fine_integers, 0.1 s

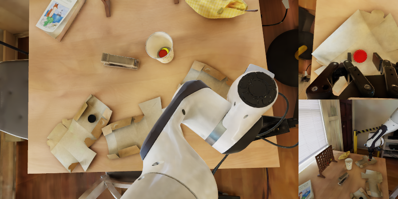R 534 -280 27, -1 0 -100, -30 95 1, 49. Camera 459 -200 848, 12 24 -96, 2 -97 -24
53350,-27996,2701,4769,-31005,-80,4912

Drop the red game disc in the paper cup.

53428,-28049,1165,4760,-31010,-56,4872
